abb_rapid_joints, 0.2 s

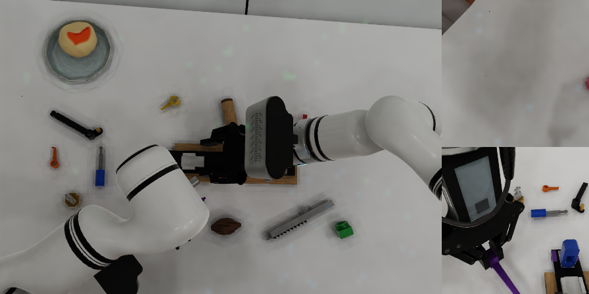R joints 46 109 55 48 97 -52 -265, 324 44 45, -2 70 -71, 100 2 0, 42. L joints -33 -128 -64 -95 -19 113 -4, 223 100 53, 0 0 -100, 78 63 0, 11. Camera 159 19 910, 21 1 -98, 5 -100 0
T_ROB_R: MoveAbsJ [45.7,109.0,54.8,48.3,97.1,-51.9,-264.6], vmax, fine, tool0;
T_ROB_R: g_MoveTo 41.6;
T_ROB_L: MoveAbsJ [-33.2,-128.0,-64.1,-94.7,-18.8,113.5,-3.9], vmax, fine, tool0;
T_ROB_L: g_MoveTo 11.4;

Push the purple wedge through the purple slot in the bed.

T_ROB_R: g_MoveTo 41.5;
T_ROB_L: MoveAbsJ [-32.7,-129.3,-67.5,-93.7,-18.5,114.4,-26.1], vmax, fine, tool0;
T_ROB_L: g_MoveTo 0.6;
